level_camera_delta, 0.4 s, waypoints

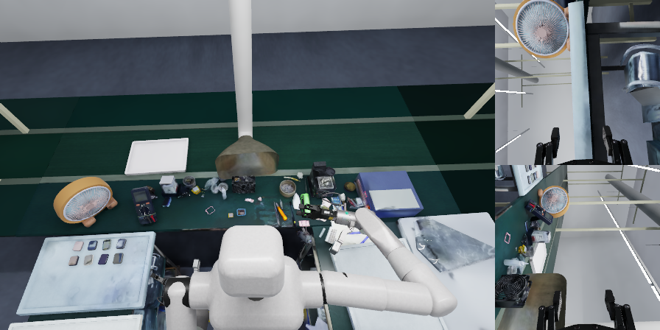R 196 984 428, -98 0 20, 0 -100 0, 57. L -448 1291 234, -91 1 42, 0 100 -1, 57. Camera 1295, -2 83 55, 100 2 0

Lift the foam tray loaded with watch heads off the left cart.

R500500500500500500501 L445501528501500501501
